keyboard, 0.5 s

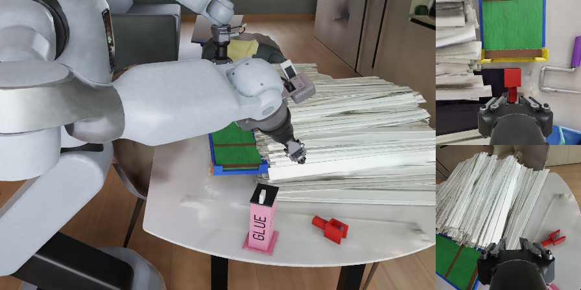R 186 440 747, 44 75 49, 40 33 -86, 31. L 16 550 1495, 0 100 -1, -100 0 -9, 20. Camera 604, 0 48 88, 100 -1 0

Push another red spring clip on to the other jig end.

R> d31 f42 s56 i19 e32 j21 L> x14
